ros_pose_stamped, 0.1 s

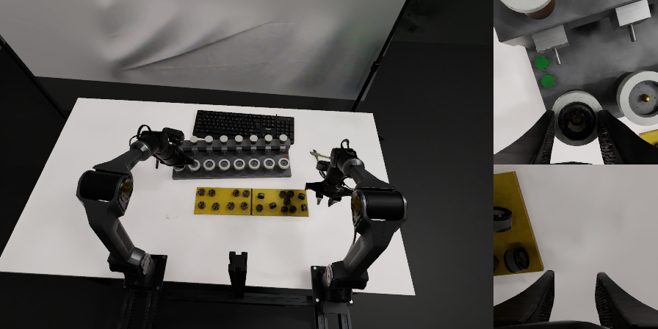R 267 -291 74, -19 2 -98, -12 -99 0, 33. L 379 257 83, 23 -5 -97, -21 -98 1, 33. Camera -131 -20 983, 50 1 -86, 6 -100 2
right_pose: {position: {x: 0.2669, y: -0.2908, z: 0.0740}, orientation: {x: -0.994, y: 0.059, z: 0.097, w: 0.004}}
right_gripper: {position: 0.0333}
left_pose: {position: {x: 0.3792, y: 0.2569, z: 0.0828}, orientation: {x: 0.988, y: -0.102, z: 0.117, w: 0.015}}
left_gripper: {position: 0.0333}

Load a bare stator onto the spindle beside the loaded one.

right_pose: {position: {x: 0.2670, y: -0.2907, z: 0.0739}, orientation: {x: -0.994, y: 0.059, z: 0.097, w: 0.004}}
right_gripper: {position: 0.0324}
left_pose: {position: {x: 0.3783, y: 0.2547, z: 0.0968}, orientation: {x: 0.988, y: -0.103, z: 0.115, w: 0.016}}
left_gripper: {position: 0.0394}
